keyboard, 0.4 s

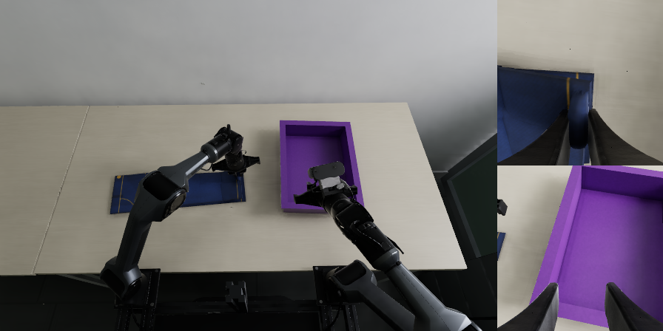R 187 731 342, -11 71 69, 99 0 16, 35. L -42 912 475, 9 100 2, 99 -9 12, 11. Camera 968, 0 87 49, 100 1 0

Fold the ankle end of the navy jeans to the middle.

L> d1 f17 k1 j2 x11
